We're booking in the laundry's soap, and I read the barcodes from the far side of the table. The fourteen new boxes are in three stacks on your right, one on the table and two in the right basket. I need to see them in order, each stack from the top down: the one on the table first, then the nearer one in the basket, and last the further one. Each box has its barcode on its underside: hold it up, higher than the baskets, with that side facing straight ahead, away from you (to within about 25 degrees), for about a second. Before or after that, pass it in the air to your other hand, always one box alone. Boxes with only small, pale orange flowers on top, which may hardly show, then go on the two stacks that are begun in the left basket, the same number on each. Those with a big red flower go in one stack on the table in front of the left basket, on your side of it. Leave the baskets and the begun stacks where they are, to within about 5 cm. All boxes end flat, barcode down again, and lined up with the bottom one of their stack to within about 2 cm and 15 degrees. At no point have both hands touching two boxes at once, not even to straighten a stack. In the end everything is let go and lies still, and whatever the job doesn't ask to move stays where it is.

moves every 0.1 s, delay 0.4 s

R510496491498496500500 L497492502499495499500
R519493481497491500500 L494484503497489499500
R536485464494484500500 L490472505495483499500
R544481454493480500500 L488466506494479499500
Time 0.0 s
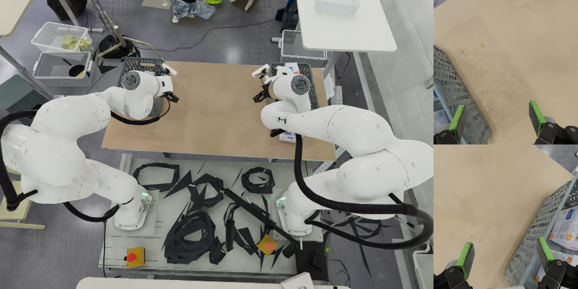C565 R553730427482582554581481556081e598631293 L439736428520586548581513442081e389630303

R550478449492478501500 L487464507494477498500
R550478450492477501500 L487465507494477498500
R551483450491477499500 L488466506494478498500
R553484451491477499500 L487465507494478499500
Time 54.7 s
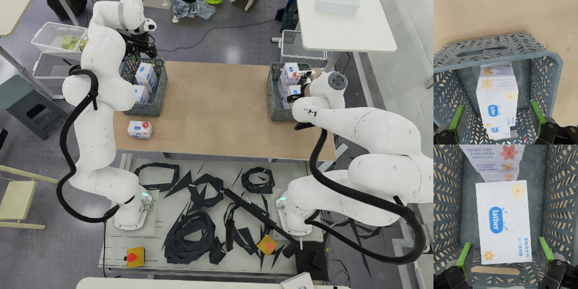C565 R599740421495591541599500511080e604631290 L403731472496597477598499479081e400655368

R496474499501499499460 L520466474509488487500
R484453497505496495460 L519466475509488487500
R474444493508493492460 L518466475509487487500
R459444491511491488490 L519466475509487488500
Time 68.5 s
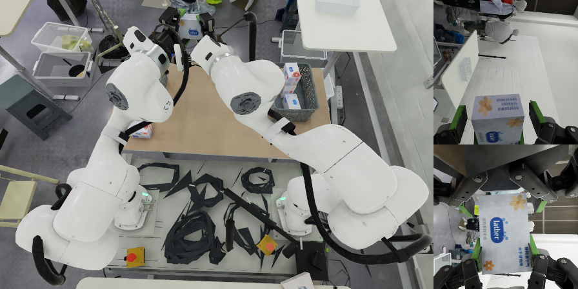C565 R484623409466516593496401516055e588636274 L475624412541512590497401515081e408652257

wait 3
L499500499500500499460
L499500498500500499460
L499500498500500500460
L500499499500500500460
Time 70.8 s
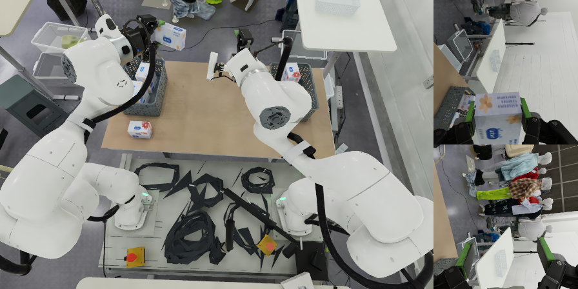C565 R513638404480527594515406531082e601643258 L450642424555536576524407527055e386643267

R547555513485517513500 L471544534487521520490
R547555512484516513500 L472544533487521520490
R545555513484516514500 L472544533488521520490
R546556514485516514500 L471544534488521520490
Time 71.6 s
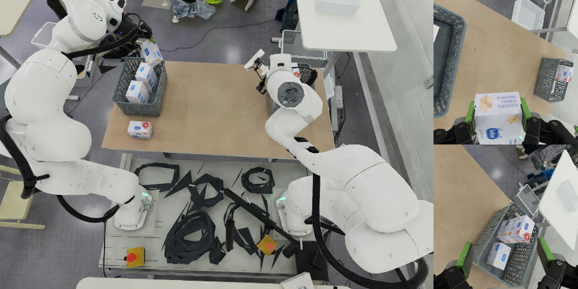C565 R553684415505565576567441546082e601642260 L425683450546587518585451519055e389631318

R544555514484517514500 L471550532488520519490
R543554514485516514500 L478550526491515515490
R543554515485516513500 L486547520493511511490
R538555512487514511500 L494532508497506505490
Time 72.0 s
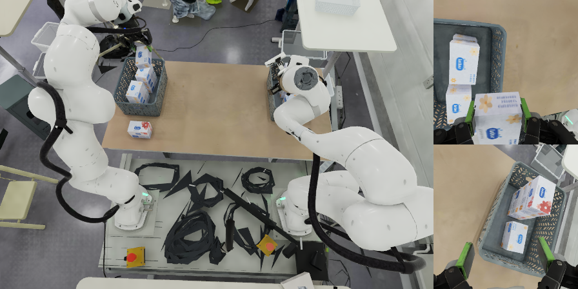C565 R572707420507581558586466537082e599637271 L411703463519598491598481497055e395641349

R533554511489512510500 L498522504
R518541507494507507500 L501513501
R509528504497503504500 L502512499
R499511501 L503508500
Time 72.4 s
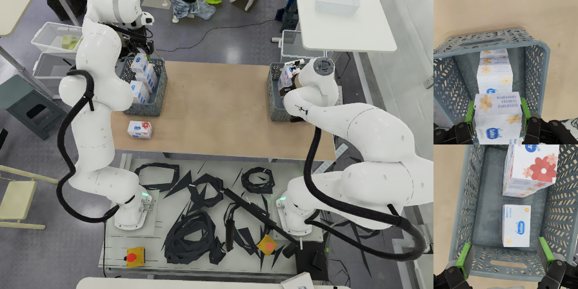C565 R588728424503592540597488521082e599632287 L403723472497597478598498480055e399655368

R500504499 L503503500
L502498501
L502499500
hold
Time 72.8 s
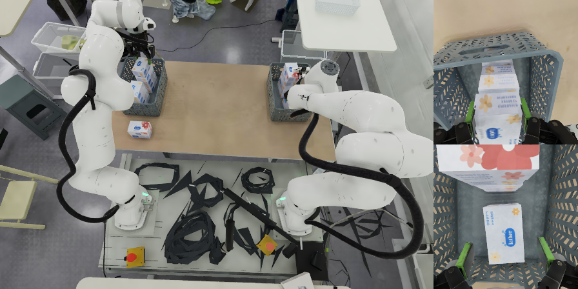C565 R598746427497596529599500510082e599630304 L402731472495597477598500479055e399656369

hold
hold
hold
hold
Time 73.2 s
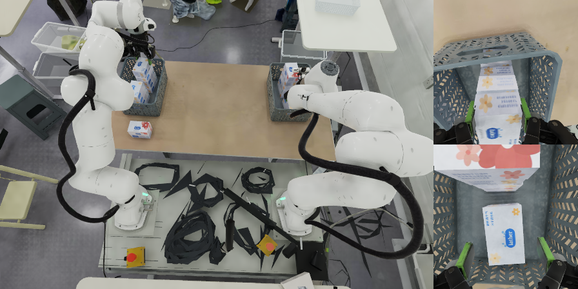C565 R598746427497596529599500510082e599630304 L403731472496597477598499479055e399656369

R500507497 L500500501500500500526
R500515494 L500499500500500500526
R500522496 L500490500500500500526
R500524500 L500482500500500500521
R500520502 L500478500500500500514
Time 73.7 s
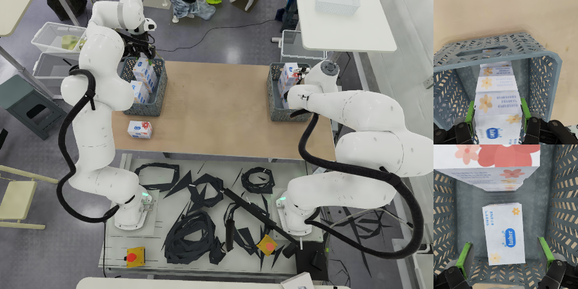C565 R598746427497596529599500510082e599630304 L403731472496597477598499478055e399656369

R500516502 L499482500499500500505
R500507501 L499492500
R500503501 L500499501
L500502500
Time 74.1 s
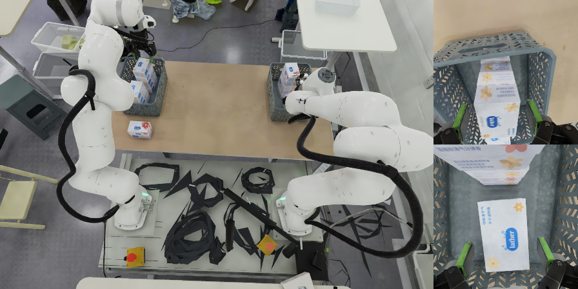C565 R598755425497596529599500510082e599630308 L403726473496597478598500478079e399656369

L500502500
hold
hold
R500499501500499500460 L506491494502497497500
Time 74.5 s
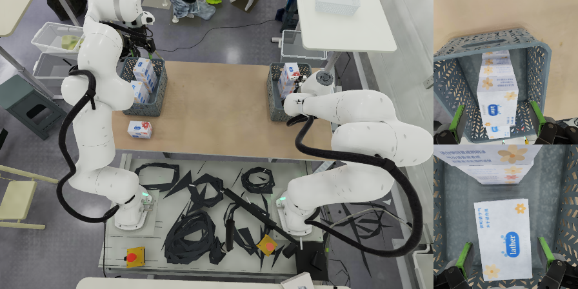C565 R598758425497596529599500510082e598630311 L403722472495597477598500478081e399657370

R500499501500499500460 L511482487505495493500
R500499500500500500460 L516472478507492490500
R500499499500500500460 L517470475507491489500
R499486499500500499460 L519473476506491489500
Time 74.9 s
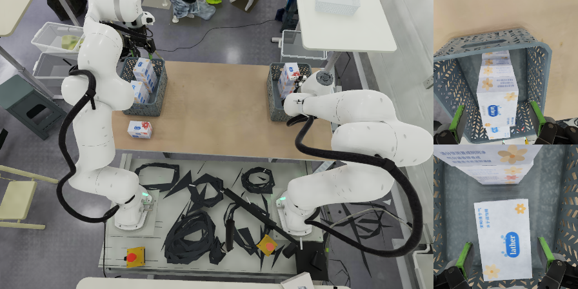C565 R598757425497596529599500510080e598630311 L403722472496597477598499479081e399655368

R498475499500499499460 L519473477507491489500
R491451499502498498460 L519472477507491489500
R486440497504497496460 L519471476507490488500
R473437494508494493490 L519471477507491488500
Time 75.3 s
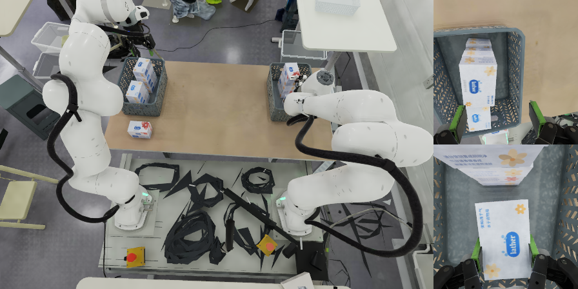C565 R598757425497596529599500511055e599630309 L409711465511598487599487489081e396644354

R465442492511492491490 L518472477507491489500
R456449492513491489490 L518471476507491489500
R453453491514491488490 L519471477507491489500
R451454492515490488490 L518472478507490488500
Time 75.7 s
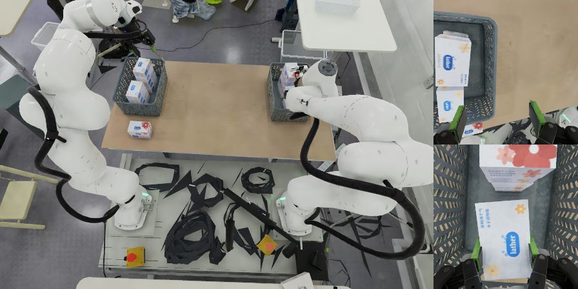C565 R592737425499594534599495515055e599631296 L417698455528596499596472500081e393635337

R452454492516490488490 L519471477507490488500
R452453492516490488490 L519471477507491489500
R451453492516490488490 L519470477507491489500
R451452493515490488490 L519471478507491488500
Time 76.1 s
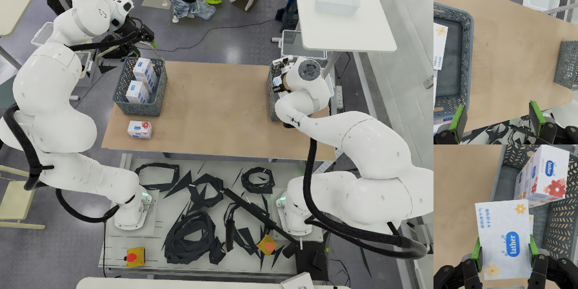C565 R573715422507586551593476527055e597634278 L425685446542590513590456508081e390631318

R451453494515490488490 L518471478507491488500
R451453494515490488490 L518471477507491489500
R451453494516490488490 L518470477507491489500
R450452494516489488490 L518470477506491488500
